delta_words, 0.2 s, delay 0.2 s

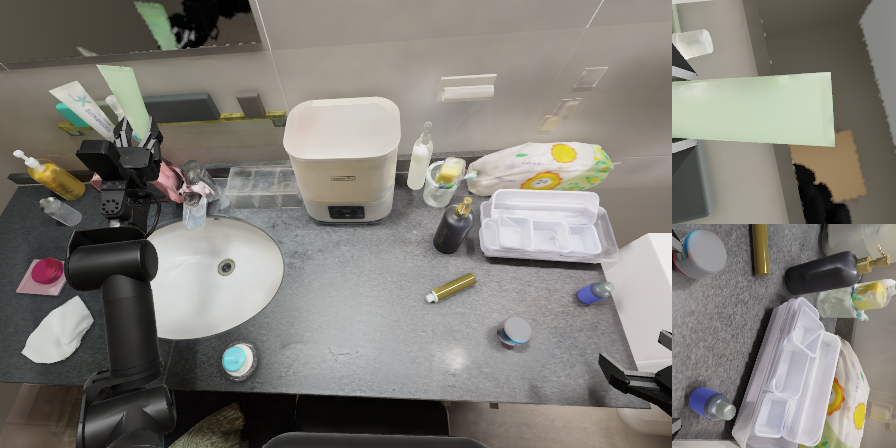R 443 630 75, -24 60 77, 95 -1 30, 107. L -455 449 491, -7 -11 99, 97 21 9, 41. Camera 792, -9 88 46, 100 10 0

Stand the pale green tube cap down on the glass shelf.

L left 12 down 18 away 27 tipaway 5 ccw 2 tipright 5 close 41
